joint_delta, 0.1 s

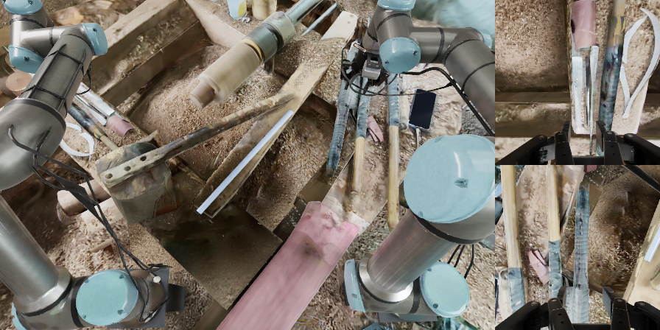R joints 86 -74 92 -108 -90 12, 595 -297 203, 0 0 -100, 29 96 0, 54. L joints 96 -60 78 -120 -79 -41, 712 653 198, 19 21 -96, -76 65 -1, 39. Camera -17 48 968, 42 1 -91, -2 -100 -2

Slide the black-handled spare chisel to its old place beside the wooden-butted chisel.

done
